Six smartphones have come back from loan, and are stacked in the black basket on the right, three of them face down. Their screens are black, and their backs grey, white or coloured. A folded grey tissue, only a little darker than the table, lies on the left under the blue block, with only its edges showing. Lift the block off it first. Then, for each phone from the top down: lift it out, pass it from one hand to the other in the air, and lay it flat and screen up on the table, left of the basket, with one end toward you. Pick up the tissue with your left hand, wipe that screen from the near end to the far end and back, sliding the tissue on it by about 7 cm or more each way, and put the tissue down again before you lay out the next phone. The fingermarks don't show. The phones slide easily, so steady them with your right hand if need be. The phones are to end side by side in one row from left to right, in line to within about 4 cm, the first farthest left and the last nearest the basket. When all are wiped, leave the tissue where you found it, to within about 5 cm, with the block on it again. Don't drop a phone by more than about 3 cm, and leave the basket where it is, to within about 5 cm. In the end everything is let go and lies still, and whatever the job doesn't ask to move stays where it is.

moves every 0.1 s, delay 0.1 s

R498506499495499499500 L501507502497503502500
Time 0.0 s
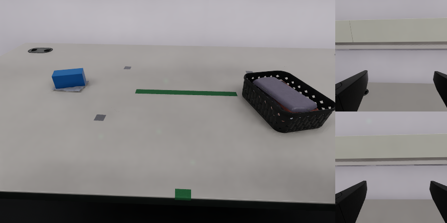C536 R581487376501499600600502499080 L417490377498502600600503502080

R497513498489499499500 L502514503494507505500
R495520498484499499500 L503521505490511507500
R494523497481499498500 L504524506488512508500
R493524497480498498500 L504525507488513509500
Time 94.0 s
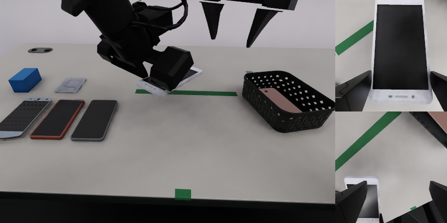C536 R529533362491599488578500438079 L490550346533585541577501436071

R528507503500480500500 L484513491500479499490
R528507504500480500500 L483513491499479499490
R528508503500480499500 L483514491499480500490
R529508503501480499500 L484514491500479500490
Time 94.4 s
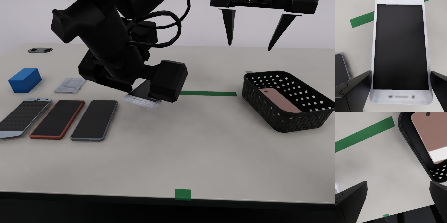C536 R541536363494599486592500462079 L484555343521585549592500460071

R529508504501480500500 L484516490500479500490
R529507504500480500500 L483517490500479499490
R528507503500480499500 L485523492500482499490
R528508502500480499500 L487527494500484500490
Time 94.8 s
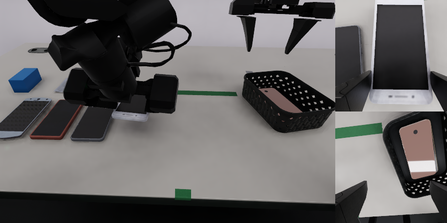C536 R552539364498599485599501489079 L477561339507584553599500488071

R527507503501481499500 L493525496500492500490
R526507503500482499500 L498521498
R520505502500487499500 L500515500
R514504502500491500500 L500510500
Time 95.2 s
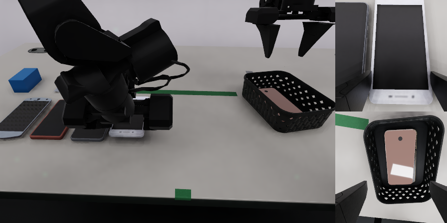C536 R563542365502599485599500514079 L475570337502584554600500498071

R506502501500496500500 L499505500500499500514
R502501500 L500502500500499500508
L500500500500500500506
hold
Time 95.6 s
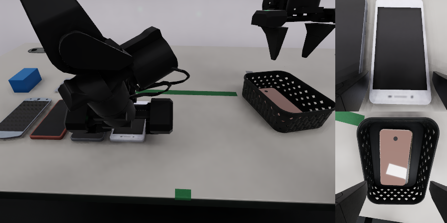C536 R565542365502599485598501520079 L475572338501584554600499498077

L499493499
L499486499
L494480505497500501500
L489477512496500501500
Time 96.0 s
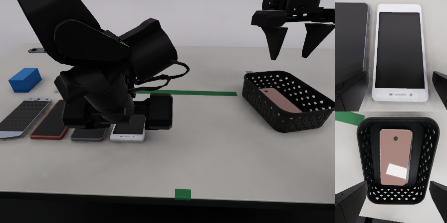C536 R565543365502599485598501520079 L475569338501584554600499498077

L482483519494500500500
L479490522493501500500
L477494525493500500500
L477495526493500501500
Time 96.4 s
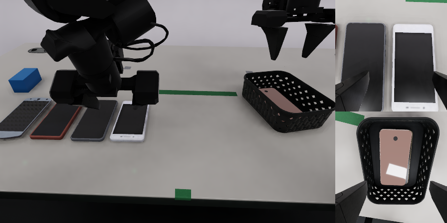C536 R565543365502599485598501520079 L467563345501589546600500498077

L478497525493501501500
L477499525493501500500
L477500525493501500500
L477500525493500500500
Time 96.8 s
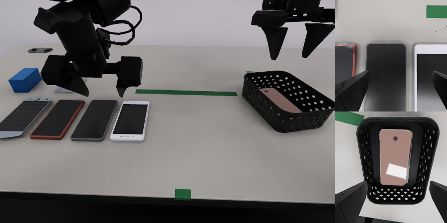C536 R565543365502599485598501520079 L458561356501593537600500498077

L477500525492500501500
L477500525492500501500
L477500525493501500500
L477501525493500500500
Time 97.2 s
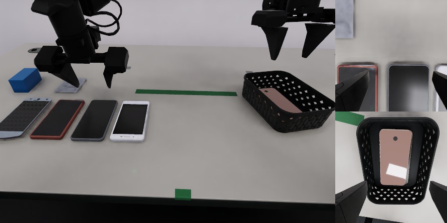C536 R565543365502599485598501520079 L449561366500596527600500498077

L478501525493500500500
L477500525493500500500
L477501525493501500500
L477502525492501501500
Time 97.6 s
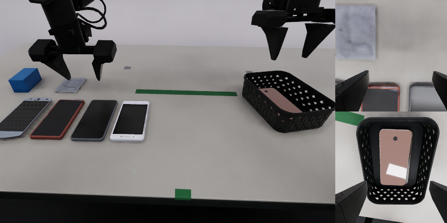C536 R565543365502599485598501520079 L440562376500598518600500498077

L478503525492500501500
L478503524493500500500
L487503514496500500500
L490503511496500500500
